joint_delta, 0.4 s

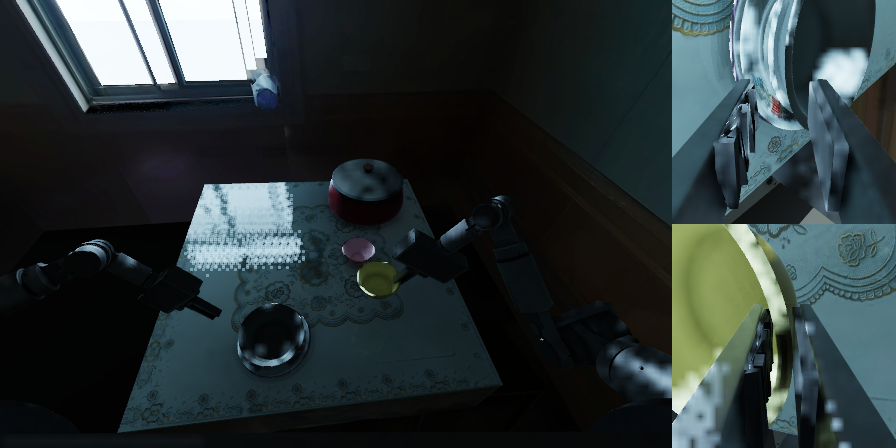R joints 134 -70 -104 -85 46 108 47, 527 -180 186, 7 48 -88, -12 -87 -48, 8. L joints 57 35 -42 -104 -88 63 -40, 447 324 147, -10 -69 -72, -10 -71 70, 21. Torso joints 108. Base. Camera 59 0 864, 71 -1 -70, 0 -100 0

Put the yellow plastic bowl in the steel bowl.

R512455457539481458539492 L500500500500500500500499 B500500499
